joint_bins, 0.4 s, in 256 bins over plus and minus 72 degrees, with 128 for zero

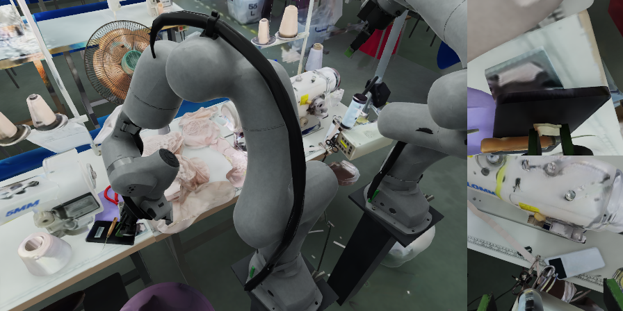R joints -46 -57 17 -150 37 104 -64, 350 -297 416, 37 19 -91, 43 -90 -1, 87. L joints 5 24 35 -137 129 170 17, 358 593 30, 16 56 -81, -95 30 2, 19. Camera -270 553 877, 61 -37 -70, -53 -85 0

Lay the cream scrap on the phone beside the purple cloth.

128 128 128 128 128 128 128 255 128 128 128 128 128 128 128 0
